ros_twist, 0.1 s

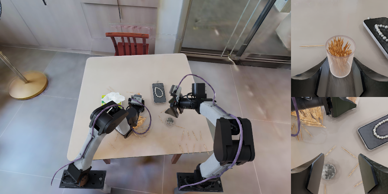R 359 -141 109, 30 83 -47, 94 -34 1, 66. L 459 32 27, 99 -15 1, -15 -99 -1, 41. Camera -101 -18 869, 57 1 -82, 2 -100 1

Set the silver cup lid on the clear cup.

right_twist: {linear: {x: -0.045, y: -0.048, z: -0.113}, angular: {x: -0.13, y: 0.05, z: 0.00}}
right_gripper: {position: 0.066}
left_twist: {linear: {x: 0.000, y: 0.000, z: 0.000}, angular: {x: 0.00, y: 0.00, z: 0.00}}
left_gripper: {position: 0.033}
